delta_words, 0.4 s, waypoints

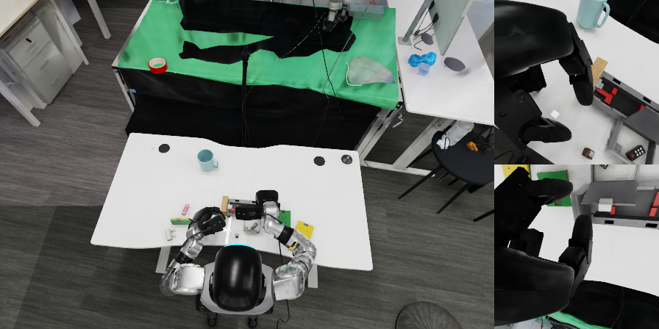R 71 1110 440, -10 98 -16, -27 13 95, 28, tips -10 66 131, -8 103 129, -48 45 63. L -85 1149 395, 61 78 -9, -12 -2 -99, 34, tips 5 -67 132, 5 -106 131, -40 -46 63. Camera 1255, 1 86 51, 100 -2 0

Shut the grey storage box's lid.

R left 15 down 4 away 15 tipnear 7 cw 9 tipleft 5 open 8i500500500 L left 1 away 1 tipaway 0 open 6t500499500i500501500
